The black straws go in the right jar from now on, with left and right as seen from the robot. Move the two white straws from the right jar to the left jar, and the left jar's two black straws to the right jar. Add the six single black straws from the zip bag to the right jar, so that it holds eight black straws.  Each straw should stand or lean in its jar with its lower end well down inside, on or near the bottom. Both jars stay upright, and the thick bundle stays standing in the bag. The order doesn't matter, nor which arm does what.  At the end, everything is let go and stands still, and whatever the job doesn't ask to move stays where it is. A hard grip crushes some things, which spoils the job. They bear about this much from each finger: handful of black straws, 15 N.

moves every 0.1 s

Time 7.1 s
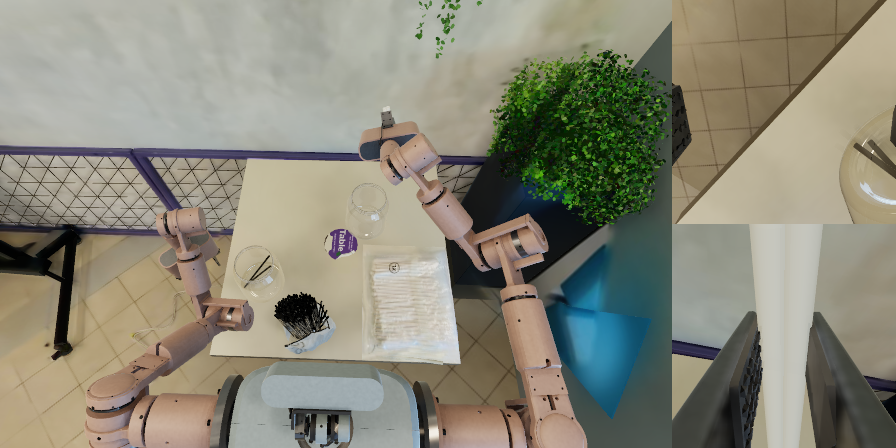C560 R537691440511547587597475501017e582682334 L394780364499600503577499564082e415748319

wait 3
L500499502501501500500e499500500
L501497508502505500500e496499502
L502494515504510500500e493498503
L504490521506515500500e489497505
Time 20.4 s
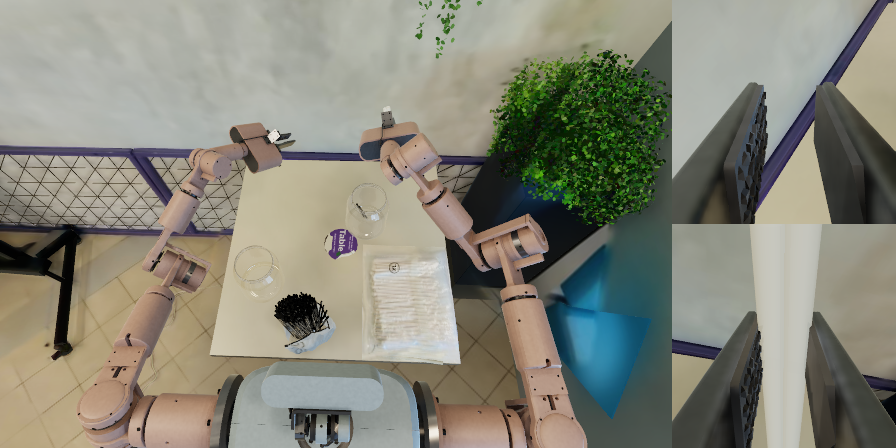C560 R537691440511548587597475501017e582682334 L461726460561546564553535423018e390708342

L453474515503494500500e481490499
L477487507502497500500e490496499
L490495503
hold
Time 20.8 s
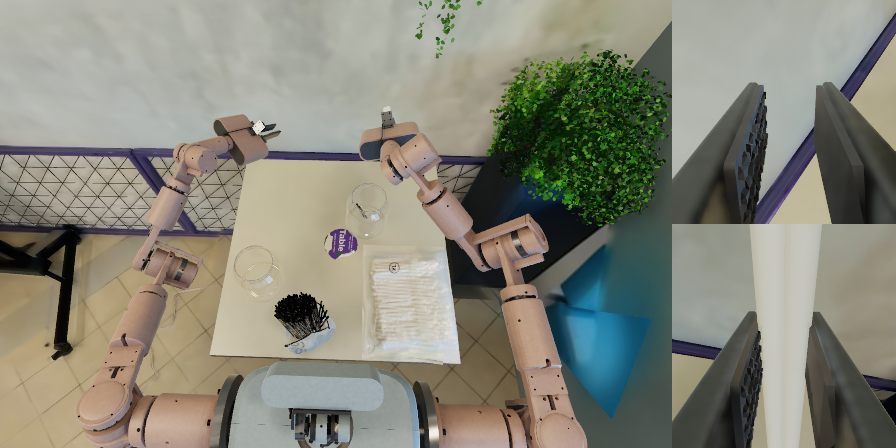C560 R537691440511548587597475501017e582682334 L453722463559545567556537426018e386706342

hold
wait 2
R468513493499494502500e491506499
R389542466494477508500e470521496
R407535469494481506500e475517496
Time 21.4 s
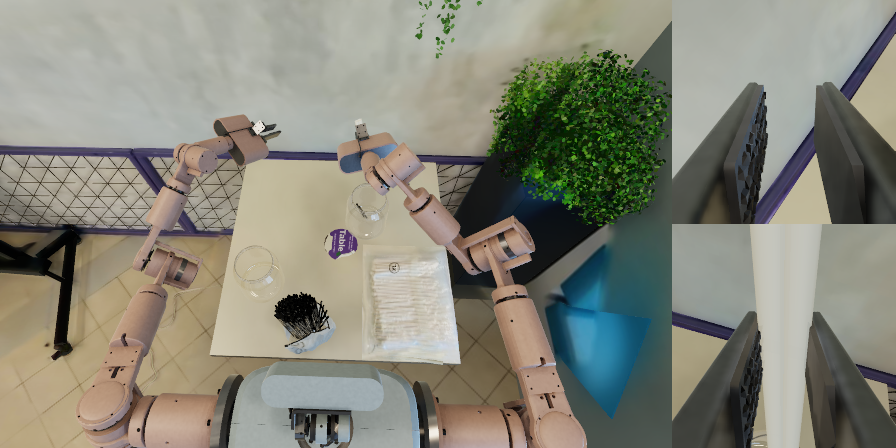C560 R513700434493551585597482519017e576687334 L453722462559545567556537426018e386706342

R372544437491474511500e464524491
R403532449493480510500e474520493
R374535411489473514500e464526487
R411522435492481511500e475518490
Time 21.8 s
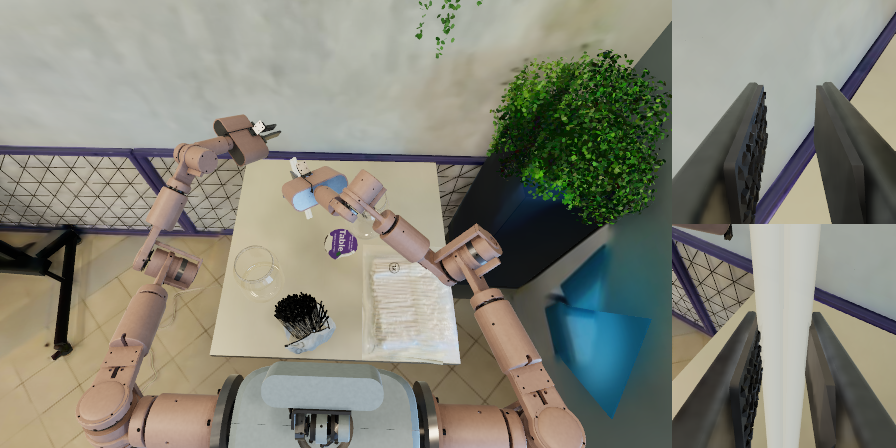C560 R466714409456556570586502551017e564695330 L453722462559545567556537426018e386706342

R405517413490479513500e470519486
R416510416490481513500e473517486
R455505450495489506500e484510491
R492501491
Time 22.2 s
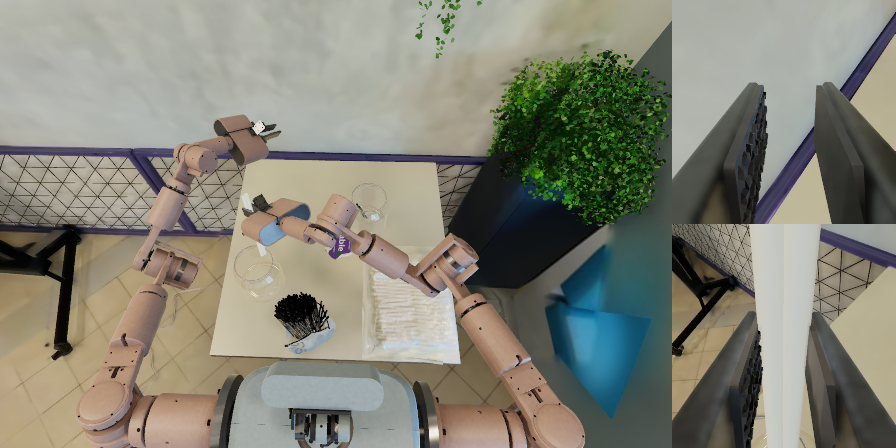C560 R439717385436554554572518567017e555700327 L453722462559545567556537426018e386706342

hold
hold
hold
R496516497500498499500e501507499
R488553489501491496500e503523497
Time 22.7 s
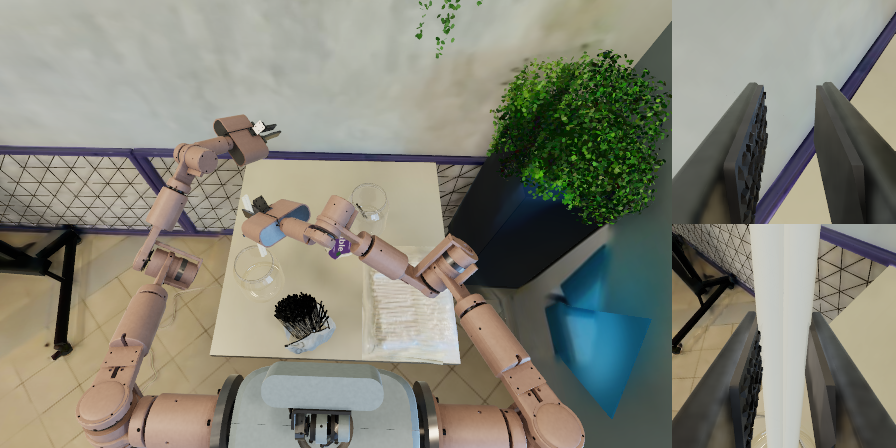C560 R437723384435555553570516570017e555704326 L453722462559545567556537426018e386706342

R483593476501485494500e505540493
R483612465500484494500e506548489
R488604462500485495500e505544487
R494570471500490497500e504530490
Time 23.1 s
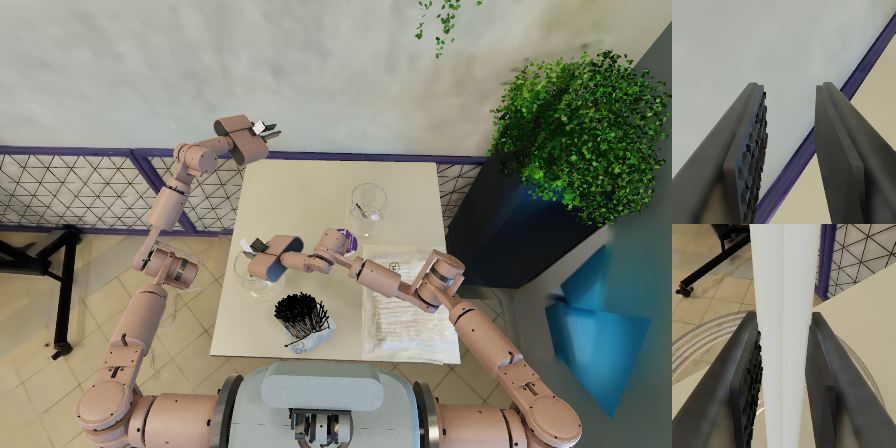C560 R431764372430560538554509584017e557719322 L453722462559545567556537426018e386706342

R499529486499497499500e501513495
R500505496
hold
hold
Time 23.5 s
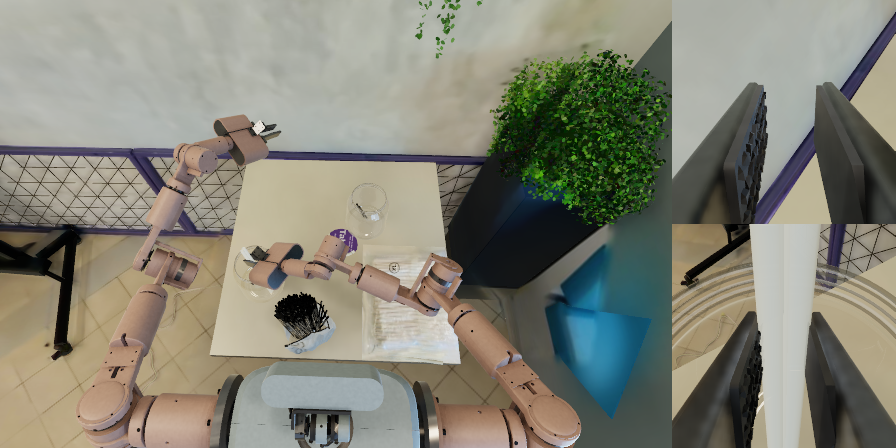C560 R431768369429560537553510585017e557722321 L453722462559545567556537426018e386706342

hold
R500500500500500500517
R500500500500500500517
R500500500500500500506
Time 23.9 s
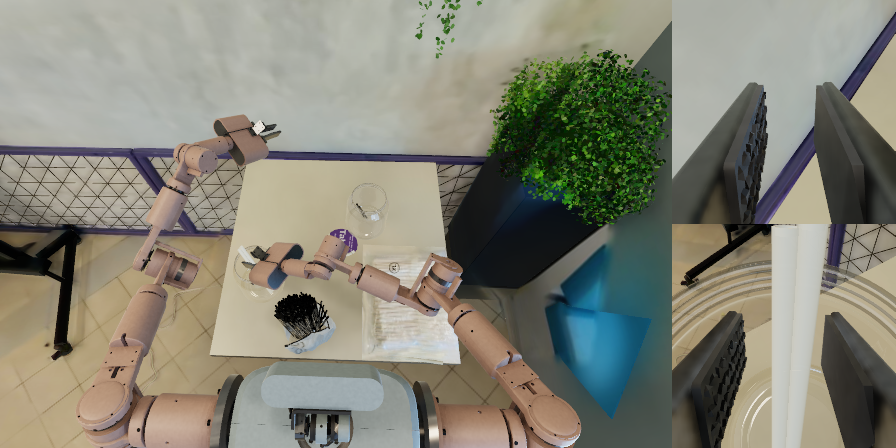C560 R431768369429560537553510585033e558722321 L453722462559545567556537426018e386706342

hold
hold
hold
R502495499
R505489498
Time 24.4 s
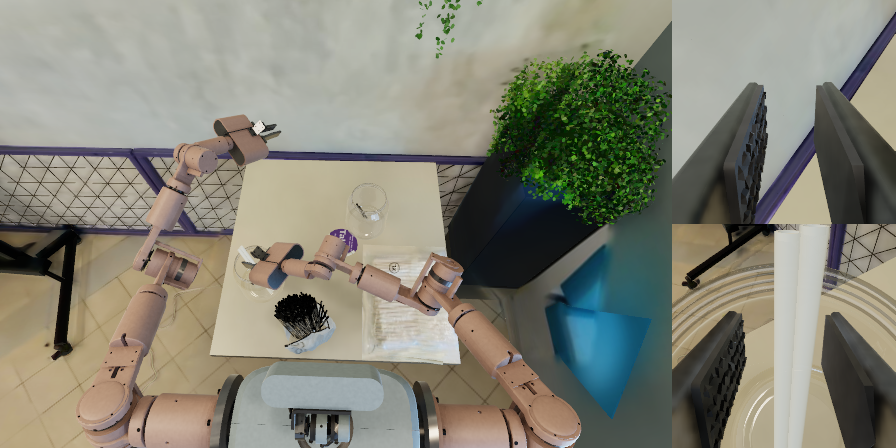C560 R431766369429560537553510584033e558722322 L453722462559545567556537426018e386706342

R506487498
R506487499
R505490499
R505490498500500500495
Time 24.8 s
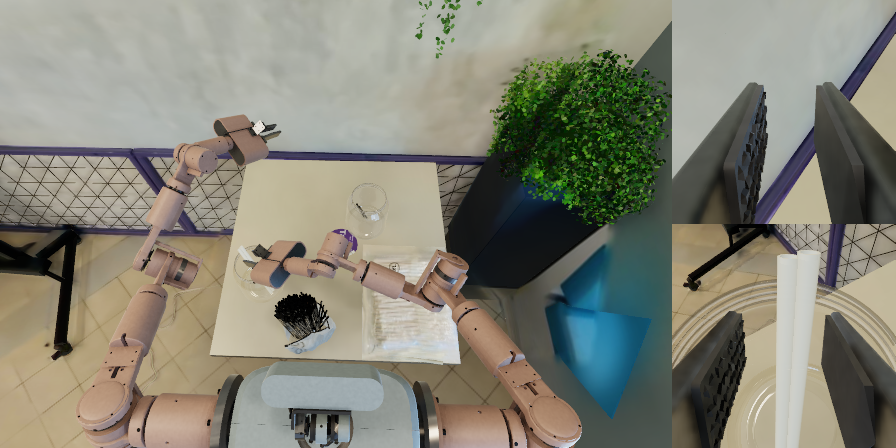C560 R433761368429560537553510584032e561720324 L453722462559545567556537426018e386706342

R505488498500500500495
R505487498
R504493499
R501498500
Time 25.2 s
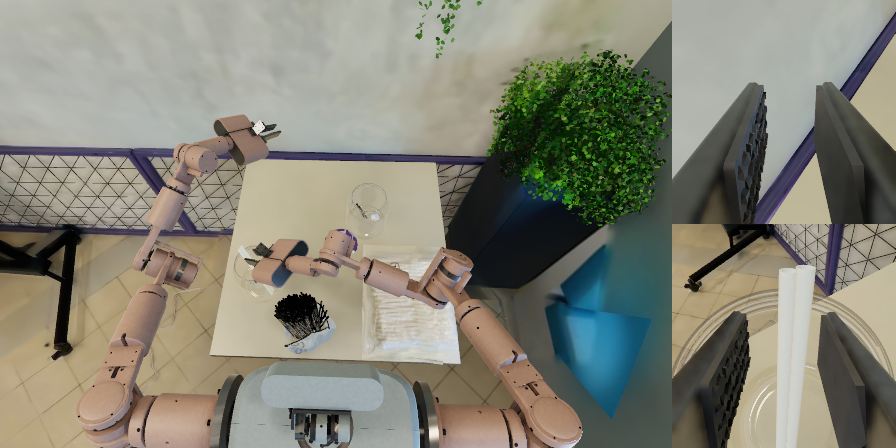C560 R435757367429560537553510584030e562718325 L453722462559545567556537426018e386706342

hold
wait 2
R500497495499499499500e500496501
R502489481496498498500e500486505
R506480462493497496500e501474508
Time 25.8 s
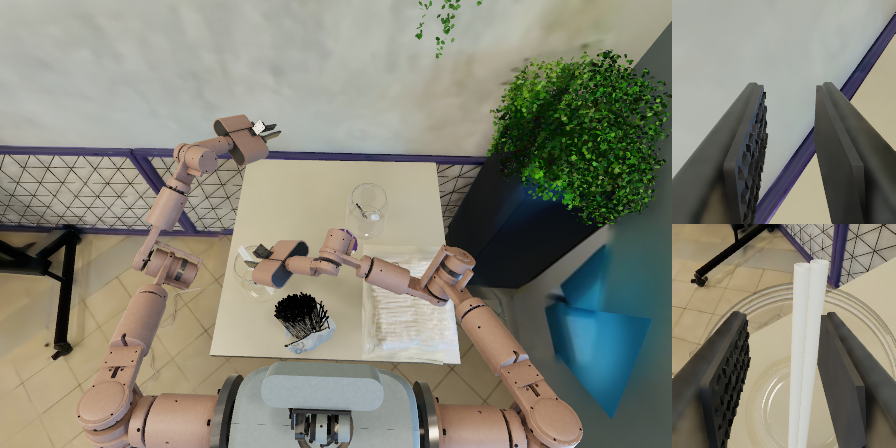C560 R436755362430563533552513584030e563714326 L453722462559545567556537426018e386706342

R514477445492496492500e500463510
R526481434492495487500e500455510
R542489429493495483500e500448508
R560497432495497478500e501446505
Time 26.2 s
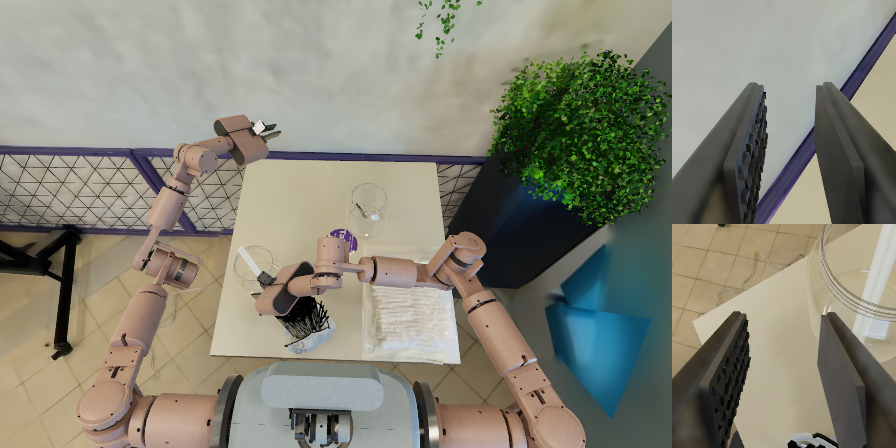C560 R449749332444580519551516584030e563696330 L453722462559545567556537426018e386706342

R575503443499499475500e500446501
R581505457502500475500e501450498
R578505472504501477500e500457495
R564502485505502481500e500467495
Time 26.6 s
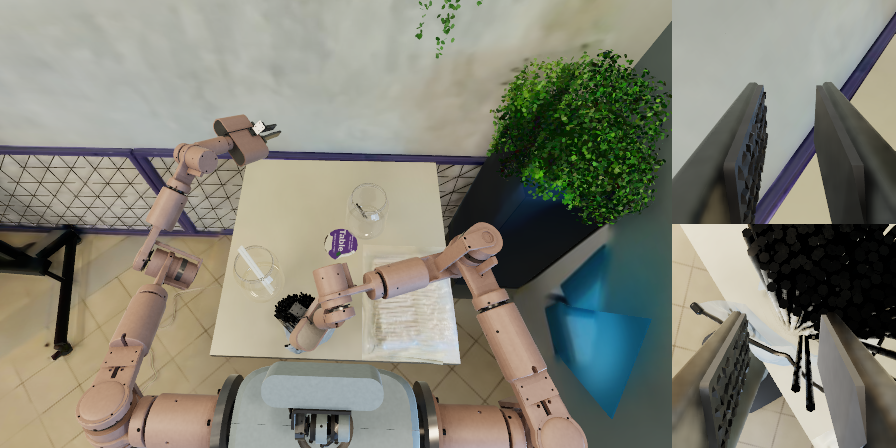C560 R480751314475595520555497583030e563677329 L453722462559545567556537426018e386706342

R540500493504501488500e499480496
R515500498502500496500e500492498
R502500500
hold
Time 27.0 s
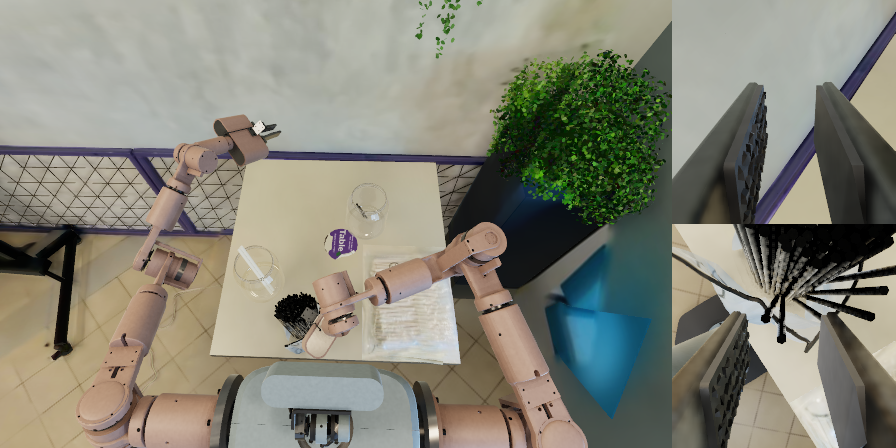C560 R487751313482596522555491583030e563673328 L453722462559545567556537426018e386706342

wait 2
R499506500
R498512500
R498514499500499499500
R498513498
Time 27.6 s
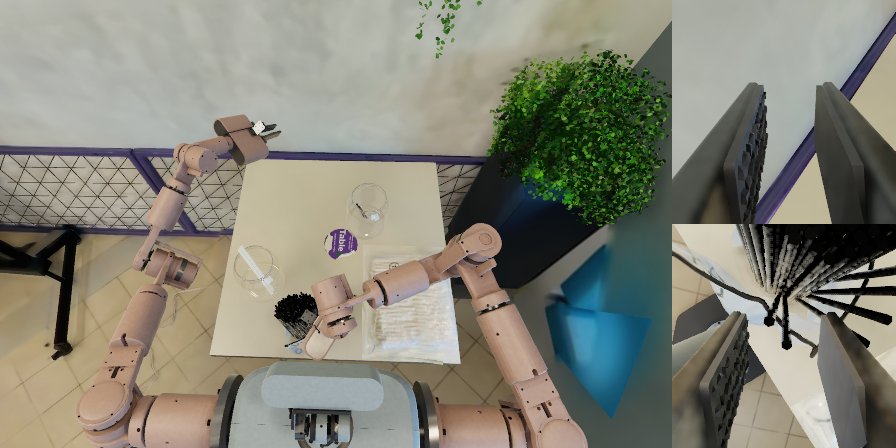C560 R487755312482596522554491583030e562675328 L453722462559545567556537426018e386706342

R498512500
R498511501
R499511501
R499510501
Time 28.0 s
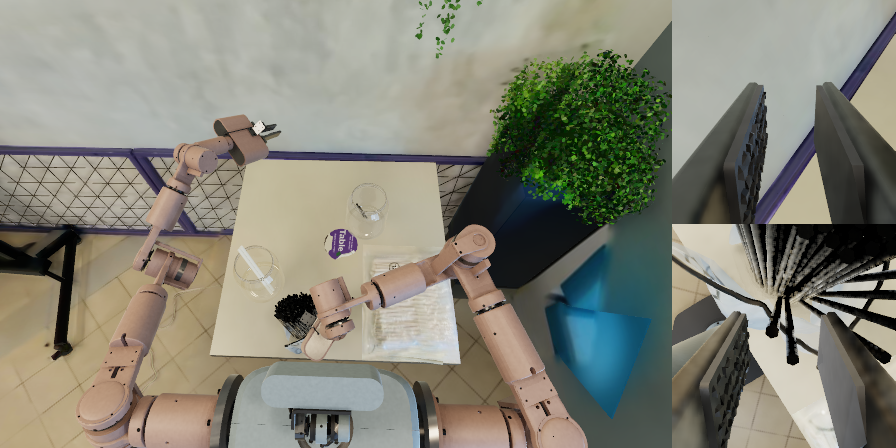C560 R486760313482596522554491584030e562678329 L453722462559545567556537426018e386706342

R499509501
R500507501
R500506501
R499506501
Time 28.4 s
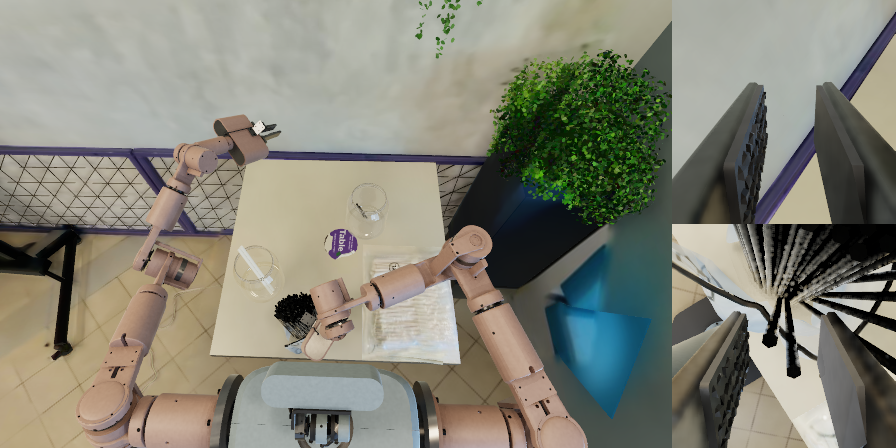C560 R486762313482596522554491583030e562679329 L453722462559545567556537426018e386706342

R499506501
R500503500500500500477
R500501499500500500477
R500500500500500500493
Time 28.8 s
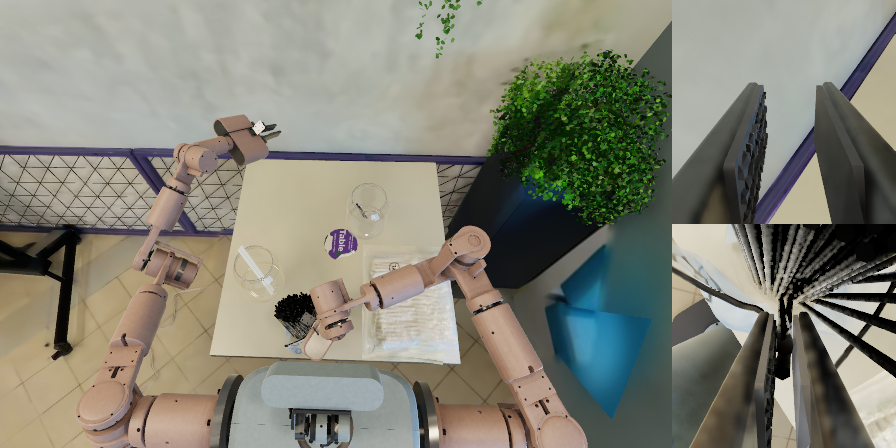C560 R486764313482596522554491583006e561680329 L453722462559545567556537426018e386706342

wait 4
R500500500500500500507
hold
R500494499
R501488498
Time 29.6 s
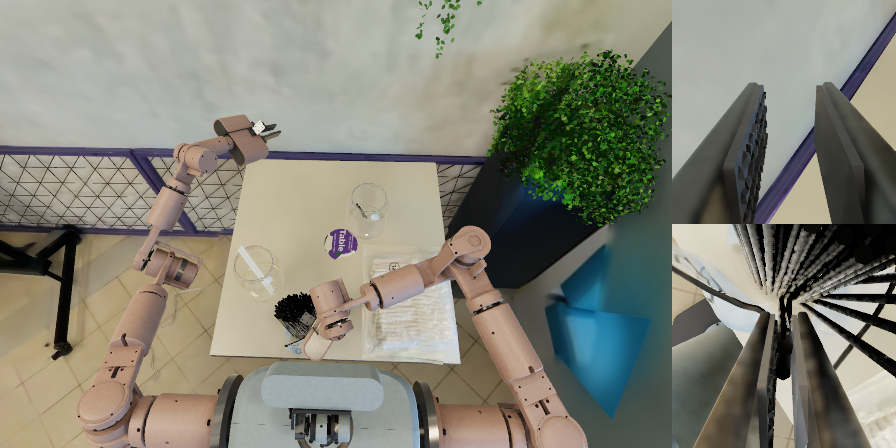C560 R486762313482596522554491583005e561680329 L453722462559545567556537426018e386706342

R501486498
R501490499
R500496500
hold
